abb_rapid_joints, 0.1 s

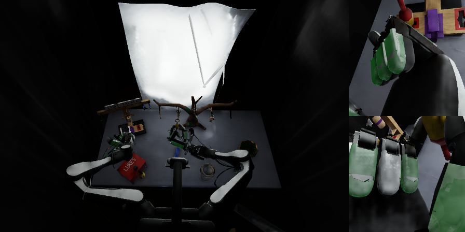R joints -40 -82 74 -30 46 -163, 503 12 184, 96 15 -22, 16 -99 -1, 23, tips 39 96 67, 42 47 73, 23 75 5, 37 73 -8, 46 76 -27. L joints 31 -34 38 55 44 97, 407 411 196, 18 96 -19, 59 -26 -76, 60, tips 18 -114 84, 20 -28 87, 17 -74 18, 35 -74 8, 51 -73 -3. Camera -157 2 1291, 56 2 -83, 4 -100 0
T_ROB_R: MoveAbsJ [-39.6,-82.4,74.3,-29.7,45.6,-163.0], vmax, fine, tool0;
T_ROB_R: g_MoveTo 22.9;
T_ROB_R: Set_thumb [39.5,96.3,66.8];
T_ROB_R: Set_index [42.4,47.0,72.6];
T_ROB_R: Set_middle [23.4,74.9,4.8];
T_ROB_R: Set_ring [36.8,73.3,-8.0];
T_ROB_R: Set_little [46.0,76.0,-27.2];
T_ROB_L: MoveAbsJ [31.4,-33.9,38.3,54.8,43.9,96.7], vmax, fine, tool0;
T_ROB_L: g_MoveTo 59.7;
T_ROB_L: Set_thumb [18.1,-114.2,83.6];
T_ROB_L: Set_index [20.4,-28.5,86.5];
T_ROB_L: Set_middle [17.4,-73.6,17.7];
T_ROB_L: Set_ring [35.1,-73.9,7.5];
T_ROB_L: Set_little [50.8,-73.2,-3.1];

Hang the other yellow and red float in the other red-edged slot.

T_ROB_R: MoveAbsJ [-36.8,-81.6,68.3,-22.6,46.8,-162.0], vmax, fine, tool0;
T_ROB_R: g_MoveTo 0.0;
T_ROB_R: Set_thumb [39.5,96.4,66.8];
T_ROB_L: g_MoveTo 56.4;
T_ROB_L: Set_thumb [18.1,-114.3,83.6];
T_ROB_L: Set_index [20.4,-28.4,86.5];
